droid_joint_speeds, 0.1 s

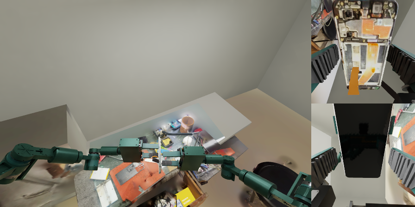R joints -78 75 61 -54 131 66 -35, 391 -44 236, -1 100 3, -1 3 -100, 76. L joints 37 74 29 -47 -47 -59 -112, 431 0 235, 0 -100 -1, 1 -1 100, 74. Torso joints 61. Base. Camera 59 -1 892, 74 0 -68, 0 -100 0

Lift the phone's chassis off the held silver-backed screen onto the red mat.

[0.00, 0.03, 0.00, 0.03, 0.00, -0.01, -0.01, 0.06, 0.00, 0.00, 0.00, 0.00, 0.00, 0.00, 0.00, 0.21, 0.000, 0.000, 0.000, 0.00]
